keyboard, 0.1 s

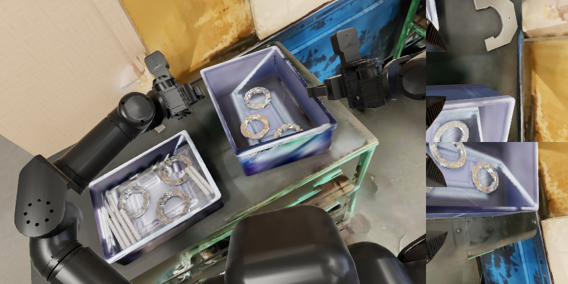R 139 679 576, -32 70 64, 94 14 31, 55. L -244 658 591, -6 79 61, 94 -16 29, 55. Camera 875, -21 82 53, 97 25 0

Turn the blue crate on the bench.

L> d11 f2 w6 j1
